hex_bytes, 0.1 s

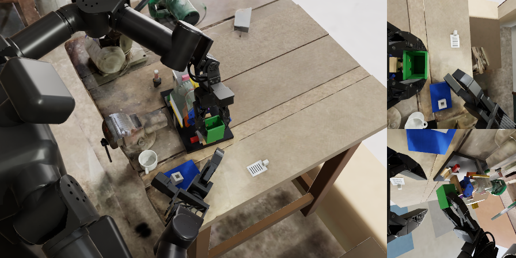R 76 1107 622, 42 15 89, 32 -95 1, 72. L 70 1092 706, 12 93 -35, -91 -3 -40, 60. Camera 1211, 0 84 55, 100 0 0

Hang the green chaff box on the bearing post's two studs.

8008008008008008004B37D67FE8028117F0815D00
